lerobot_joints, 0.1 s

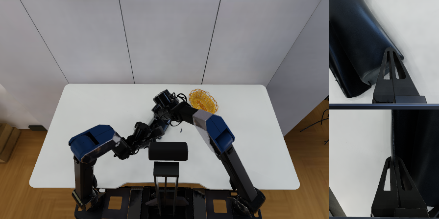R joints 45 134 -104 21 2 77, 388 60 60, 43 44 -79, -38 -70 -60, 5. L joints -44 111 -30 -44 0 25, 290 48 24, 56 -55 -62, -82 -47 -33, 0. Camera -160 3 916, 56 2 -83, 3 -100 0
{"right_j1.pos": 44.9, "right_j2.pos": 134.3, "right_j3.pos": -104.0, "right_j4.pos": 21.3, "right_j5.pos": 1.6, "right_j6.pos": 77.0, "right_grip.pos": 5, "left_j1.pos": -44.5, "left_j2.pos": 111.5, "left_j3.pos": -30.0, "left_j4.pos": -43.7, "left_j5.pos": 0.3, "left_j6.pos": 24.7, "left_grip.pos": 0}

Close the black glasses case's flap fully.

{"right_j1.pos": 44.9, "right_j2.pos": 134.3, "right_j3.pos": -104.0, "right_j4.pos": 21.3, "right_j5.pos": 1.7, "right_j6.pos": 77.0, "right_grip.pos": 2, "left_j1.pos": -44.5, "left_j2.pos": 111.4, "left_j3.pos": -29.9, "left_j4.pos": -42.7, "left_j5.pos": 0.7, "left_j6.pos": 24.6, "left_grip.pos": 0}
